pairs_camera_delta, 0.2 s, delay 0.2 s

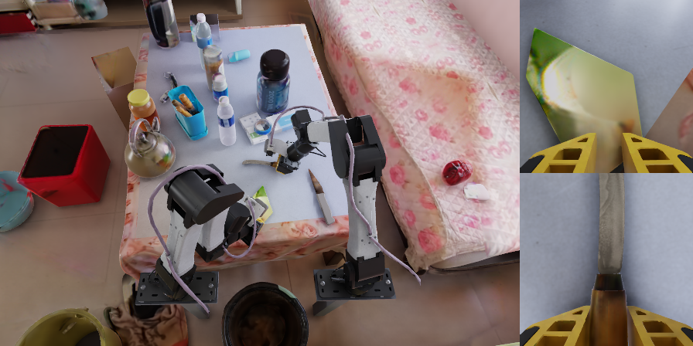R 70 -27 1069, -49 41 77, 15 -83 54, 21. L -13 147 956, 50 -14 85, 74 58 -34, 15. Camera 907, 2 -53 -85

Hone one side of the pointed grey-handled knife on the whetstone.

R: position x=+0 y=+0 z=-1 rotation rx=+0.0 ry=-0.3 rz=-0.4 grip=+22 | L: position x=-6 y=+11 z=+7 rotation rx=-2.2 ry=-1.6 rz=+1.0 grip=-1
